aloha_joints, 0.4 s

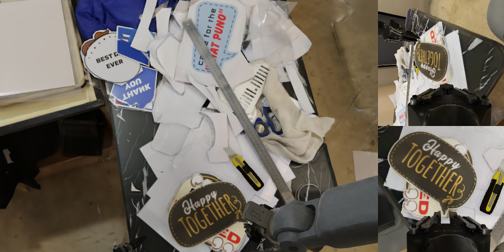R joints 30 59 -122 123 94 -19 26, 262 -116 51, 10 21 -97, 91 -42 1, 17. L joints 88 -3 28 -129 52 18 -8, 211 149 104, 48 -60 -64, -39 51 -77, 0. Camera 197 36 1245, 26 0 -97, 2 -100 0
[1.527, -0.053, 0.482, -2.257, 0.913, 0.322, -0.148, 0.00, 0.526, 1.030, -2.121, 2.149, 1.645, -0.340, 0.451, 0.17]

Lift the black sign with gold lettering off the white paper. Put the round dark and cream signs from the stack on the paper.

[1.528, -0.053, 0.482, -2.257, 0.913, 0.322, -0.148, 0.00, 0.444, 1.060, -2.121, 2.079, 1.623, -0.313, 0.458, 0.34]
